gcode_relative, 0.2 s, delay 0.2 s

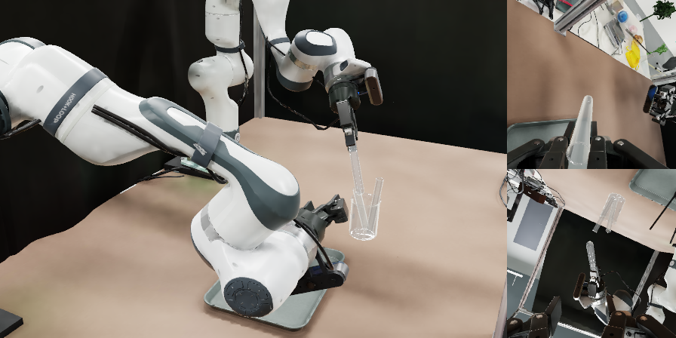R 629 -142 304, -8 100 -5, -90 -9 -42, 52. L 574 178 315, 41 -70 -59, -3 -66 75, 21. Camera 954 -1038 767, -43 82 -38, 88 47 0

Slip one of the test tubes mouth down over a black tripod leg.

T1 G91 G1 X9.8 Y21.9 Z5.8 A-4.8 B-5.7 C1.9 S52.1
T2 G91 G1 X3.6 Y-27.2 Z5.0 A-6.9 B-4.0 C0.5 S0.0
